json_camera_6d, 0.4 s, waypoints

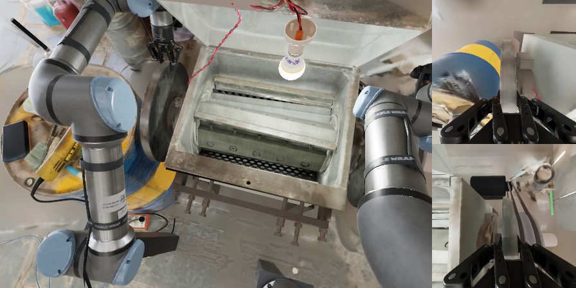R 574 -89 815, 17 14 98, 96 20 -19, 34. L -192 -303 1019, -2 72 69, 96 21 -19, 36. Camera 891, -12 -33 -94
{"right": {"position": [0.574, -0.089, 0.815], "rotation": [0.225, -0.969, 0.102, 0.960, 0.202, -0.195], "gripper": 0.034}, "left": {"position": [-0.192, -0.303, 1.019], "rotation": [0.279, -0.663, 0.694, 0.960, 0.208, -0.187], "gripper": 0.036}}

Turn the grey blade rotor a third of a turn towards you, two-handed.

{"right": {"position": [0.568, -0.071, 0.804], "rotation": [0.209, -0.978, 0.010, 0.960, 0.204, -0.192], "gripper": 0.000}, "left": {"position": [-0.197, -0.290, 1.003], "rotation": [0.283, -0.730, 0.622, 0.959, 0.208, -0.192], "gripper": 0.000}}
